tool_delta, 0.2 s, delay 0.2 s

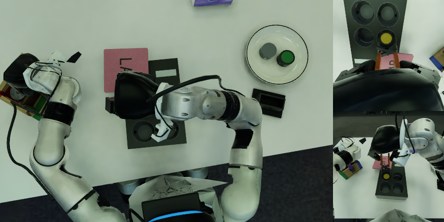R -70 574 99, -6 99 12, -98 -4 -18, 39, tips -30 62 129, -30 107 124, -56 44 53. L -329 700 168, 9 99 -5, -75 10 65, 44, tips 26 58 123, 31 113 125, 53 41 49. Camera 780, 0 99 12, 100 0 0

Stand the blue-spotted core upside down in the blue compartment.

R500500500500500500502t500500500i500500500 L500500500500500500511t500499500i500501500m500500500
